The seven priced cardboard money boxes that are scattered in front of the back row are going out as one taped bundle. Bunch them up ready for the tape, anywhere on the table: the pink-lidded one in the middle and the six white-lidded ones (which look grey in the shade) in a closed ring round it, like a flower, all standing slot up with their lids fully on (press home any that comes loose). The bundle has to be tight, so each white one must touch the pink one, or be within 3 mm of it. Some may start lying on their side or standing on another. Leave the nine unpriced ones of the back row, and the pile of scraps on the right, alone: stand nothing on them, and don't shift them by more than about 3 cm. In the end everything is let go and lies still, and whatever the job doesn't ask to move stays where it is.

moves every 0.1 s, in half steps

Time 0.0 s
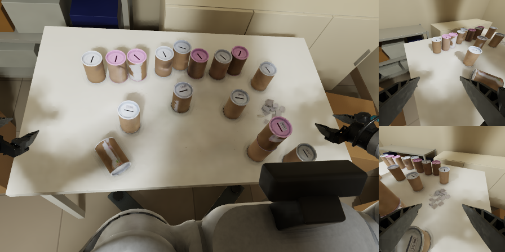C562 R633669353462558572589501546082e661591240 L409671331533558575592499460083e429608221

R486488484496494498500
R473476467494486497500
R446454446489468491500
R425444431480454484500
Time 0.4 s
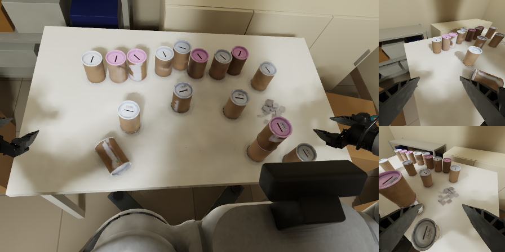C562 R627665346456563563582501557082e660589236 L409671331533558575592499460083e429608221

R404442443480446480500
R396454454482442478500
R388470473486446480500
R386480489490454483500
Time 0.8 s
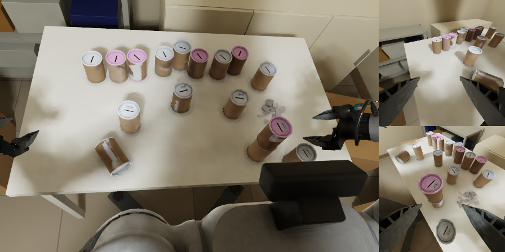C562 R607656337448578535556500583082e661588241 L409671331533558575592499460083e429608221

R412490496495468489500
R437494501499480494500
R474500501498492498500
R486498498
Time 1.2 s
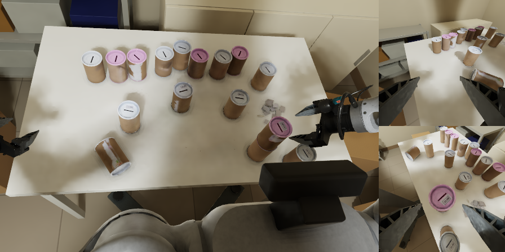C562 R594655336448582524542500591082e663591252 L409671331533558575592499460083e429608221

R498500500
hold
R490524503
R481550508
R473574505
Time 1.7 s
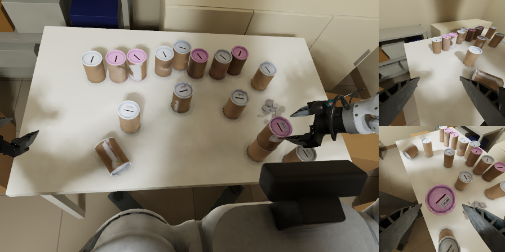C562 R592661338448581525542499591082e663592255 L409671331533558575592499460083e429608221

R473582507
R478566502
R484546498
R492522499498500498478
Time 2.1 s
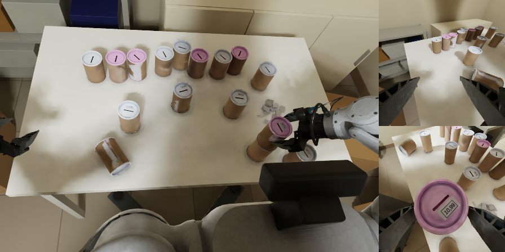C562 R588672339448582525542500591078e663594261 L409671331533558575592499460083e429608221

R498508498498500498478
R500502500500500500487
R500502500500500500491
R500502500500500500491
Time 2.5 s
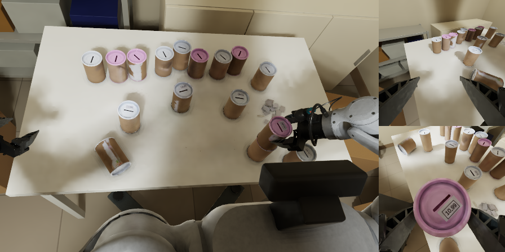C562 R588672339448582524542500591070e663594262 L409671331533558575592499460083e429608221

R500502498500500500491
R478492498
R456484497
R406482496
R371484498
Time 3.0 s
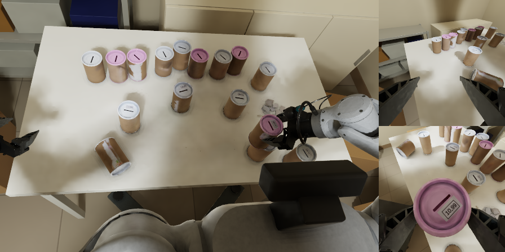C562 R577671339449582525545500590070e661597269 L409671331533558575592499460083e429608221

R344488491502494502490
R340492490502494502490
R336500488500492502490
R336506488500492502490
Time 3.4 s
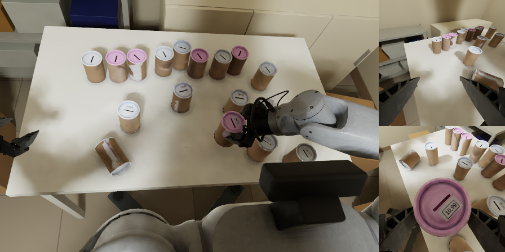C562 R548671339449582526544499590070e652606292 L409671331533558575592499460083e429608221

R337518486500494502490
R339528486
R345546483498494502490e372538600
R349558483e366530584
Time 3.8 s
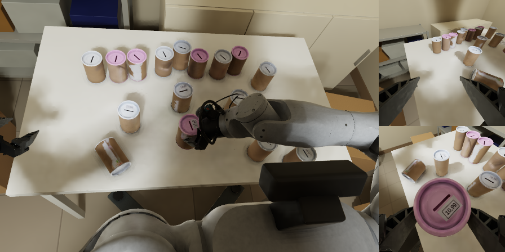C562 R518678337449582525544500590070e629617312 L409671331533558575592499460083e429608221

R360566492
R360570494
R377570498
R391564506
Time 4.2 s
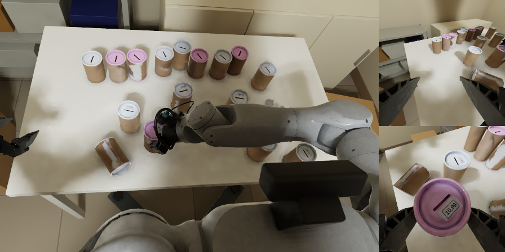C562 R496690338449582524542500591070e607624320 L409671331533558575592499460083e429608221

R426544514e420508509
R454526513e449498506
R480508514
R493500509
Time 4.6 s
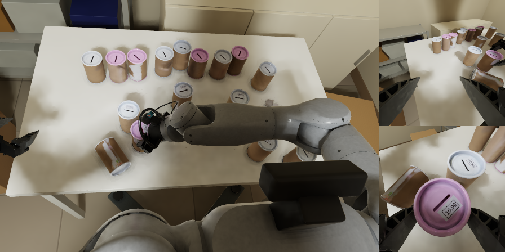C562 R485697341448582524542500591070e595625321 L409671331533558575592499460083e429608221

hold
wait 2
R493502511
R490506519
R490508519
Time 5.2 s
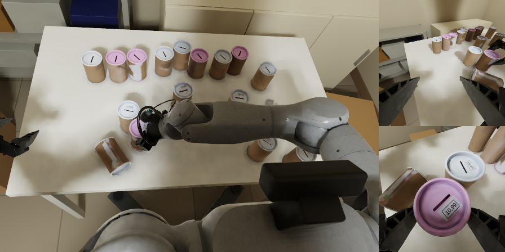C562 R484698343448582524542500591070e594625321 L409671331533558575592499460083e429608221

R492506513
R495504506
R498502504
hold
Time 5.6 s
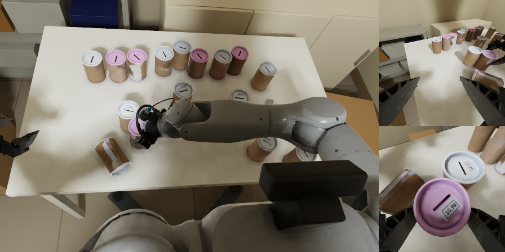C562 R483699345448582524542500591070e592625321 L409671331533558575592499460083e429608221

hold
hold
hold
R498500500502500502514
R498500500502500502513
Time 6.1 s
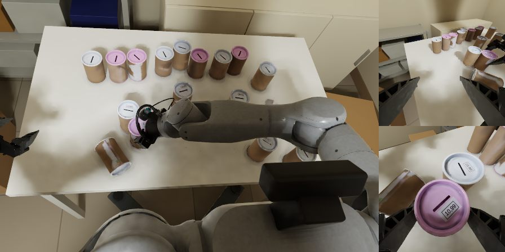C562 R483698345448582525542500591076e592625321 L409671331533558575592499460083e429608221

R500502498500500500510
hold
hold
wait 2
R521484494
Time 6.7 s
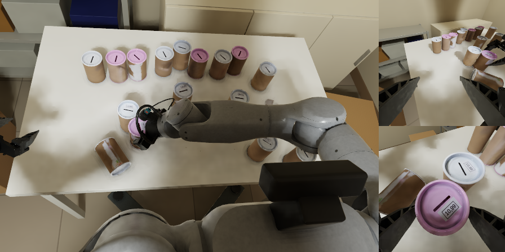C562 R483698344448582524542500591082e594625321 L409671331533558575592499460083e429608221

R539466490
R585450493500494500500
R621442499500486500500
R640452510502482500500
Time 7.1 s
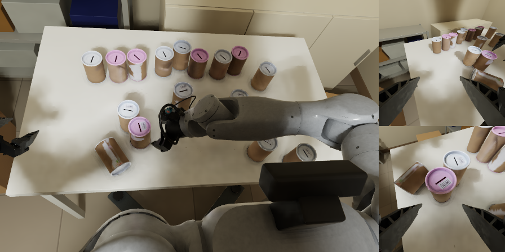C562 R500689341445582519534501594082e611618321 L409671331533558575592499460083e429608221

R637462513504480500500
R630474510502480498500
R623476512502478498500
R621480511502478498500
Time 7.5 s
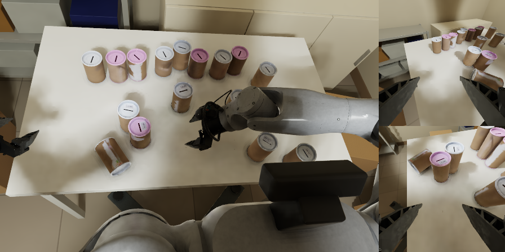C562 R525685340443582509516501599082e632606314 L409671331533558575592499460083e429608221

R621482511502478498500
R624484510502476500500
R628486510502474500500
R637492513502474498500
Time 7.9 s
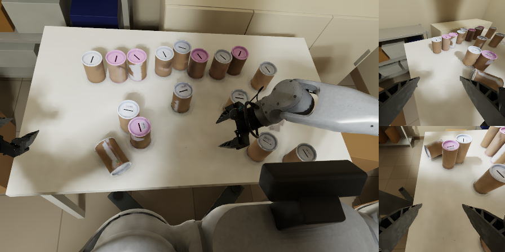C562 R549682339442582496494500600082e645598303 L409671331533558575592499460083e429608221

R642494512502474498500
R650498511502474500500
R656498509502474500500
R648500510502480498500
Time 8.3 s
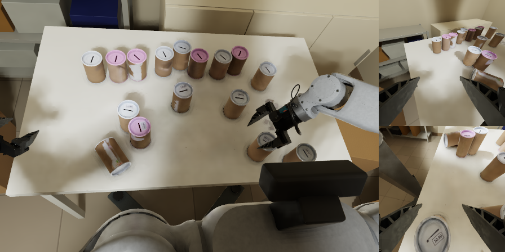C562 R574682339444581485474500596082e652596294 L409671331533558575592499460083e429608221

R632498511502484498500
R592498506500492500500
R560500507500498500500
R528498503
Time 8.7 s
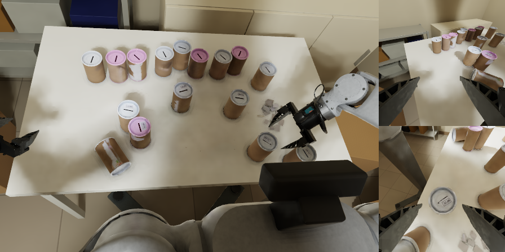C562 R594682339445581480466500594082e655595289 L409671331533558575592499460083e429608221

R511498505
R502498502
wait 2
R492522501
R482548498
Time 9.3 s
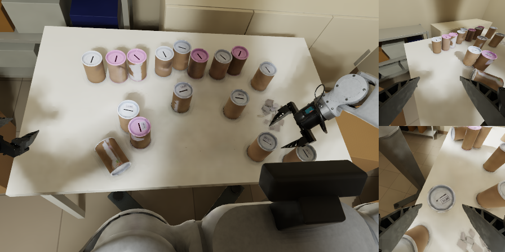C562 R594683340445582482466499594082e655596289 L409671331533558575592499460083e429608221

R475570487
R473580485
R479564486
R487544489
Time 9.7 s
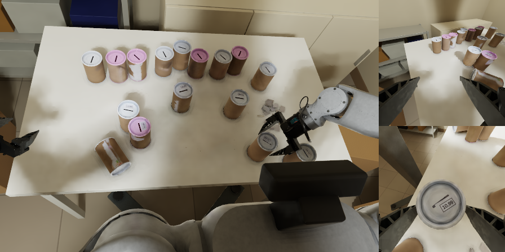C562 R590697339445582481466499594082e652599294 L409671331533558575592499460083e429608221

R494520495500498498478
R498508496500498498478
R498502498500500500487
R498500498500500500491
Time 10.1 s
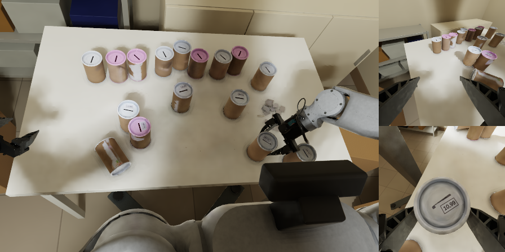C562 R589699338446582481466499594070e651600295 L409671331533558575592499460083e429608221

R498500498500500500491
R498502498500500500491
hold
hold
R482490502
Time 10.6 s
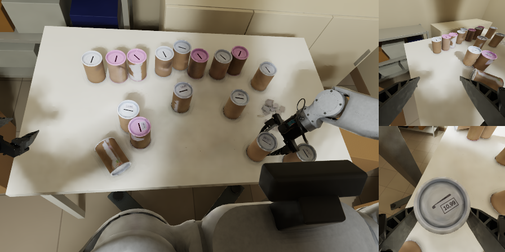C562 R589699338446582481466499594070e651600296 L409671331533558575592499460083e429608221

R463478506
R418470511
R385466521
R361468521
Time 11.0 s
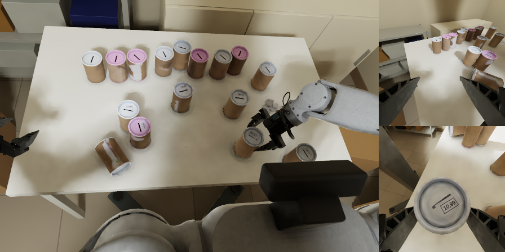C562 R573694341446582481467500595070e646599301 L409671331533558575592499460083e429608221

R357472520
R353474518
R353474518
R355478522
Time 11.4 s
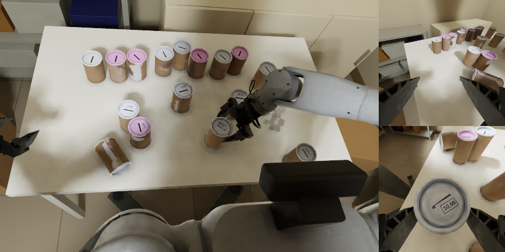C562 R548690344446582481467500594070e635600313 L409671331533558575592499460083e429608221

R356482526
R357492536
R360500545
R367514558
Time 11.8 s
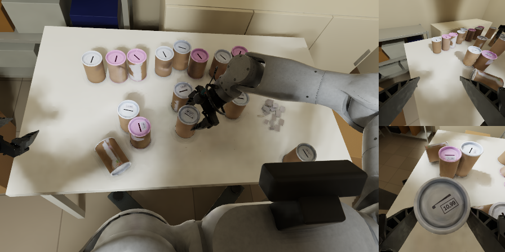C562 R519689354446582481466499594070e610604324 L409671331533558575592499460083e429608221

R374522568
R385528554
R394530534
R421526505
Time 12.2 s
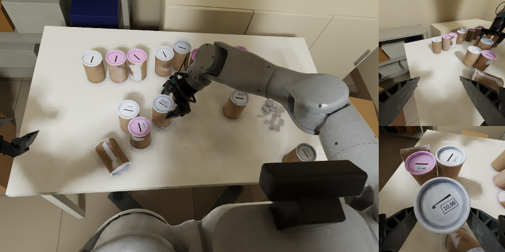C562 R499694365446582481466499594070e584611326 L409671331533558575592499460083e429608221

R445518490
R473508489
R490502497
hold
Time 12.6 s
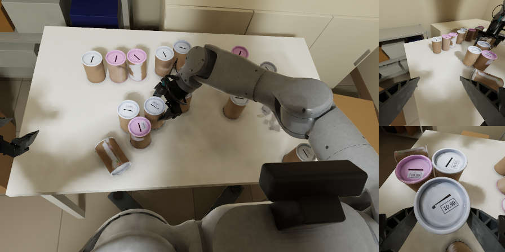C562 R494696363446582481466499594070e578614324 L409671331533558575592499460083e429608221

hold
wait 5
R491504495
R483512488
R483512488
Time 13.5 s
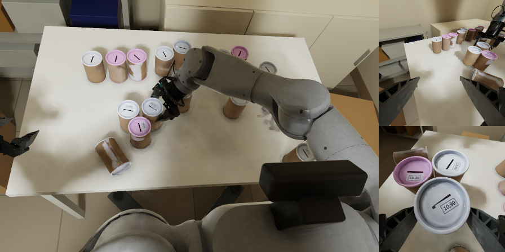C562 R492697362446582481465499594070e577614324 L409671331533558575592499460083e429608221

R489510491
R494506497
R496504498
hold
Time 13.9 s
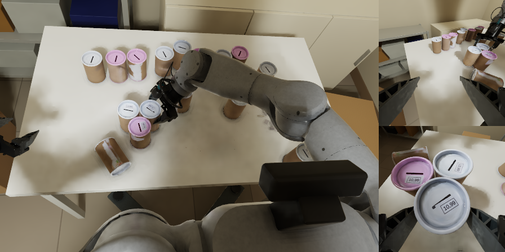C562 R491698361446582481465499594070e575615323 L409671331533558575592499460083e429608221

hold
hold
hold
R500502500500500500514
R500502500500500500514
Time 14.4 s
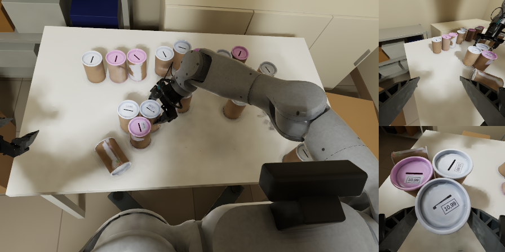C562 R491698361446582481466499594076e575615323 L409671331533558575592499460083e429608221

R500500500500500500510
hold
hold
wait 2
R513480506
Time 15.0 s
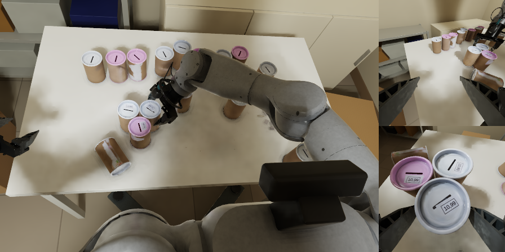C562 R491698361446582481466499594082e575615323 L409671331533558575592499460083e429608221

R527460509
R558426521500512500500
R578404525500524502500
R609414532502536502500
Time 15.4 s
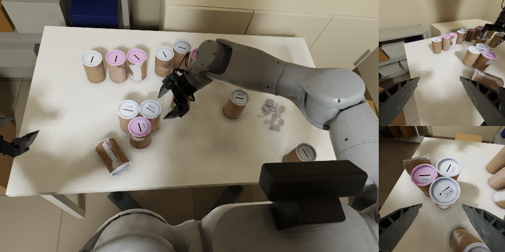C562 R499687362445582484473501596082e591607327 L409671331533558575592499460083e429608221

R627436534502544500500
R646464530500554500500
R650480531500560502500
R656496527500562500500
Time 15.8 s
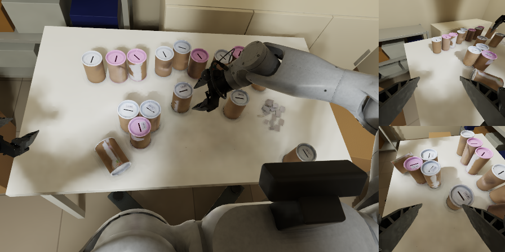C562 R529678370443582509515499599082e624601319 L409671331533558575592499460083e429608221

R654504525500562500500
R652510523498558502500
R654512523498556502500
R640514522498546500500
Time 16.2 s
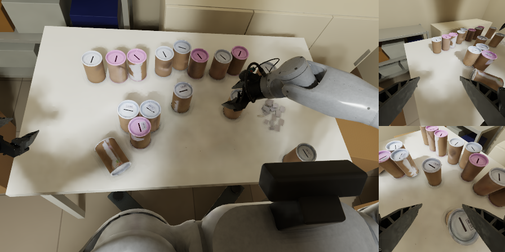C562 R558680375451582531552500585082e643602305 L409671331533558575592499460083e429608221

R623514516498536500500
R585510513500522500500
R555506508500512500500
R524502505
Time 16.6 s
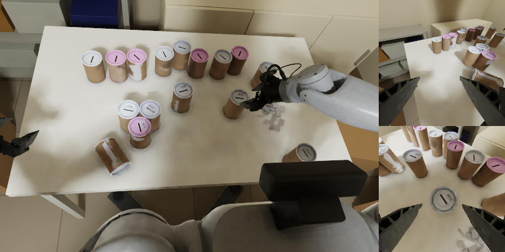C562 R573682377455582536563500577082e649602298 L409671331533558575592499460083e429608221

R510500503
R502500500
hold
R496526504
R487550509
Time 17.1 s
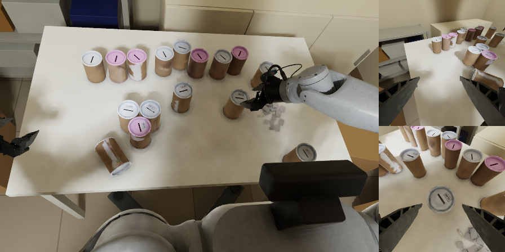C562 R573684379456581537564500577082e648603299 L409671331533558575592499460083e429608221

R481574510
R477582511
R481566508
R485546504
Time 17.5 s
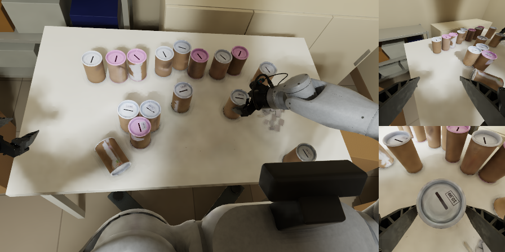C562 R570698381456582537564500577082e643608304 L409671331533558575592499460083e429608221

R492520503500500500478
R496508500500500500478
R498502500500500500487
R498502500500500500492
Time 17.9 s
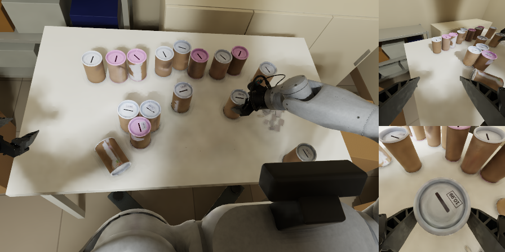C562 R570699381456582537564500577069e642609305 L409671331533558575592499460083e429608221

R498500500500500500492
R498500500500500500492
R483492488
R468484478
R429480454
R404480439
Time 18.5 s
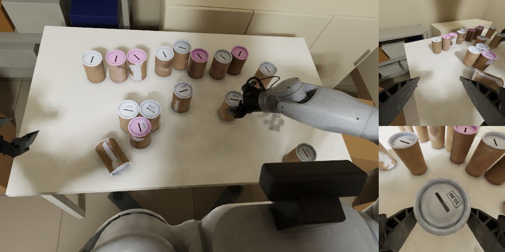C562 R564697378457582538566499575069e642609305 L409671331533558575592499460083e429608221

R380486420
R375490416
R371492411
R369492411
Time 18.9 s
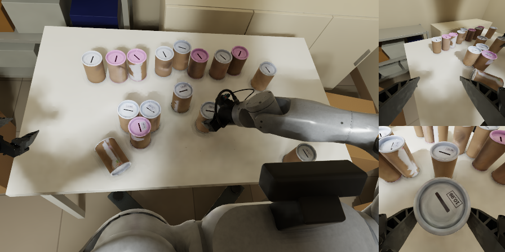C562 R538695361458582539566499575069e634616310 L409671331533558575592499460083e429608221

R367494415500494502490
R364496417500494502490
R373500434
R383502449
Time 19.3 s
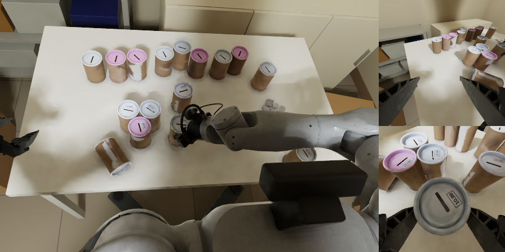C562 R514696347457582538564499576069e619624315 L409671331533558575592499460083e429608221

R418506477
R445506492
R475504503
R490500501
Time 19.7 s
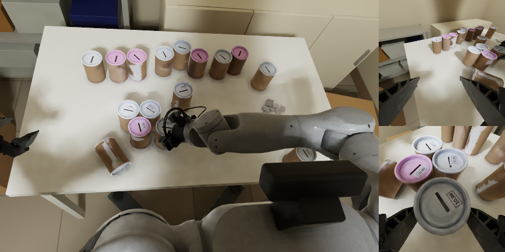C562 R505697345456582537564499577069e610627317 L409671331533558575592499460083e429608221

hold
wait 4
R491502507
R483508512
R481510510
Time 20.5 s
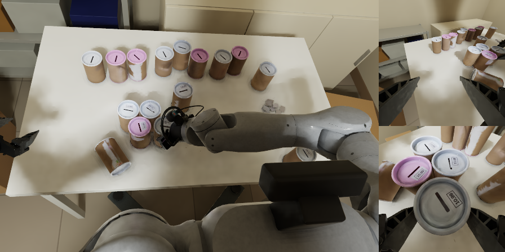C562 R503698346456582537564499577069e608627318 L409671331533558575592499460083e429608221

R485508506
R492506501
R496504502
hold
